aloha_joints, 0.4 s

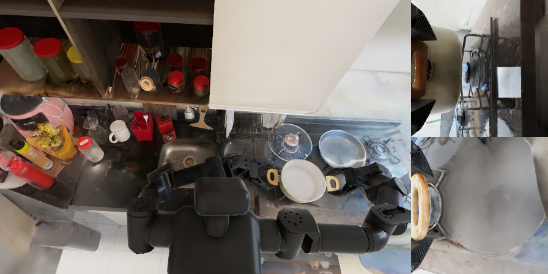R joints -63 -89 88 -57 147 38 -77, 301 -580 131, 3 47 -88, -100 8 1, 83. L joints -45 9 -73 -91 -147 -26 25, 319 -311 138, -8 -94 -35, 100 -7 -2, 84. Camera -107 37 1271, 49 1 -87, 5 -100 2
[-0.794, 0.153, -1.266, -1.594, -2.566, -0.459, 0.430, 0.81, -1.097, -1.550, 1.530, -1.003, 2.568, 0.662, -1.343, 0.81]

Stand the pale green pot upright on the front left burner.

[-0.797, 0.149, -1.265, -1.594, -2.567, -0.453, 0.427, 1.00, -1.092, -1.554, 1.535, -1.014, 2.564, 0.663, -1.330, 0.95]
